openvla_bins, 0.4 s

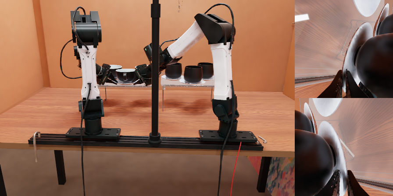R -60 -77 1161, -64 39 66, 46 89 -7, 8. L -159 -78 1161, 68 43 60, 47 -88 9, 7. Camera 443, 0 -95 -31

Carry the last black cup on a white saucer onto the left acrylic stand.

129 125 132 127 128 129 8 127 126 131 127 129 127 8
